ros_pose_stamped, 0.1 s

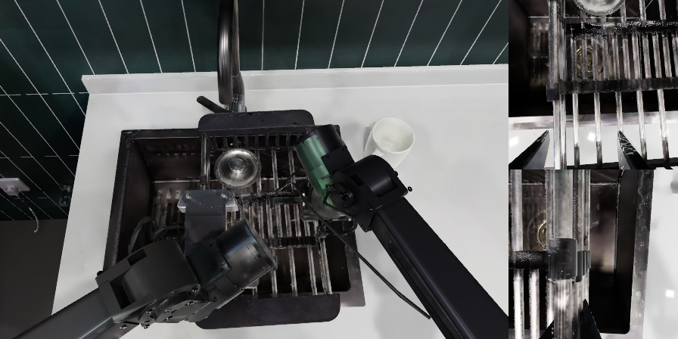R 352 -147 146, 32 5 -95, 0 -100 -5, 8. L 246 17 215, 46 -8 -88, -3 -100 8, 55. Camera 67 -28 829, 46 -2 -89, -4 -100 0
right_pose: {position: {x: 0.3516, y: -0.1468, z: 0.1456}, orientation: {x: -0.986, y: 0.002, z: -0.162, w: 0.027}}
right_gripper: {position: 0.0083}
left_pose: {position: {x: 0.2464, y: 0.0172, z: 0.2150}, orientation: {x: 0.970, y: -0.005, z: 0.240, w: 0.041}}
left_gripper: {position: 0.0551}

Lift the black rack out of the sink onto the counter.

right_pose: {position: {x: 0.3520, y: -0.1801, z: 0.1535}, orientation: {x: -0.986, y: 0.004, z: -0.168, w: 0.017}}
right_gripper: {position: 0.0000}
left_pose: {position: {x: 0.2544, y: 0.0405, z: 0.2227}, orientation: {x: 0.961, y: -0.013, z: 0.276, w: -0.004}}
left_gripper: {position: 0.0553}
